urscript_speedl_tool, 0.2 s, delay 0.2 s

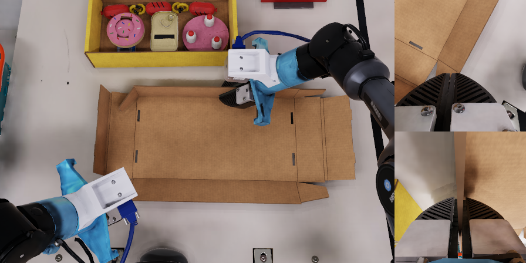R 56 657 263, -61 79 3, -2 2 -100, 2. L -144 617 50, 30 92 24, 46 8 -89, 0. Camera 834, -1 96 27, 100 1 0

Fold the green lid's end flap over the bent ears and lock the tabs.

speedl(in_tool([0.014, -0.004, 0.015, -0.02, 0.00, 0.04]), a=5) # right
rq_move(255) # right
speedl(in_tool([-0.040, -0.016, -0.014, 0.03, 0.00, -0.07]), a=5) # left
rq_move(255) # left
